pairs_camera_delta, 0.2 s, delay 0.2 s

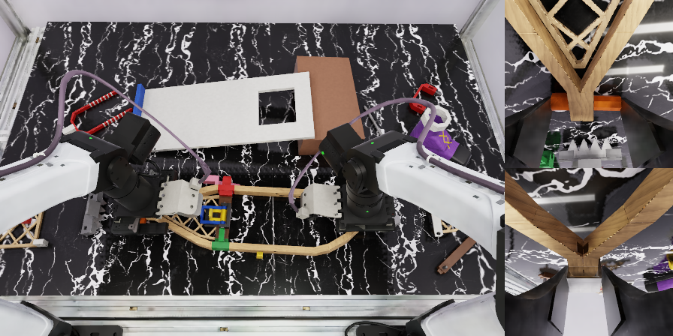R 248 99 716, 22 44 87, 5 -90 44, 32. L -215 90 739, 22 45 87, -7 89 -45, 71. Camera 724, 1 -45 -89

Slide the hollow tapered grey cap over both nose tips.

R: position x=-25 y=-2 z=+8 rotation rx=+0.7 ry=-2.4 rz=+1.3 grip=-13 | L: position x=+9 y=-3 z=+0 rotation rx=+0.5 ry=+2.1 rz=-0.3 grip=-16
